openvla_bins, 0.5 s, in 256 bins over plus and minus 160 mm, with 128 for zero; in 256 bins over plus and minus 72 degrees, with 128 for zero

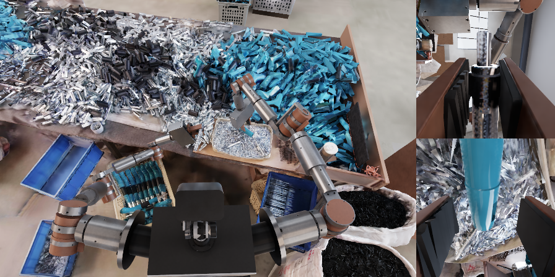R 208 -70 1331, 29 58 76, 64 -71 30, 42. L -39 -51 1209, 91 -28 -30, -41 -54 -74, 17. Camera 1222, 0 -51 -86

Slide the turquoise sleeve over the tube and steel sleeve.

131 139 140 128 129 127 152 128 128 128 128 128 128 0
